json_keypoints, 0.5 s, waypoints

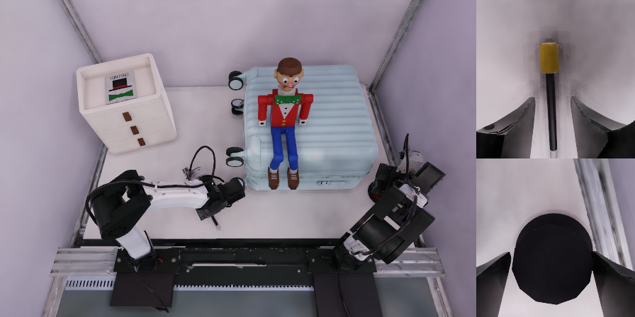R 239 -499 56, 69 -17 -70, -25 -97 -1, 84. L 178 121 25, 46 28 -84, 51 -86 -1, 35. Camera -198 -24 971, 52 4 -85, 1 -100 -4
{"right": {"points": [155.9, -478.0, 140.0, 252.1, -448.4, 56.4, 225.9, -549.2, 55.5]}, "left": {"points": [123.0, 86.8, 126.0, 192.2, 97.2, 24.6, 164.0, 144.7, 25.3]}}

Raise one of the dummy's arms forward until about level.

{"right": {"points": [134.0, -475.1, 218.4, 231.1, -447.6, 134.9, 203.7, -549.1, 135.8]}, "left": {"points": [118.3, 111.3, 213.3, 159.9, 95.4, 101.5, 152.7, 113.7, 98.0]}}
